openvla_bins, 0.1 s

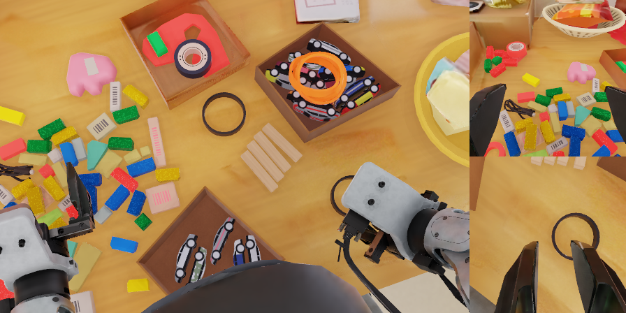R 142 66 678, -45 -9 89, 56 -81 20, 24. L -211 28 610, -26 -84 48, 96 -26 7, 82. Camera 730, 0 -23 -97

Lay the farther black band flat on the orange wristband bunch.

127 129 133 128 128 128 74 128 128 128 128 128 128 255
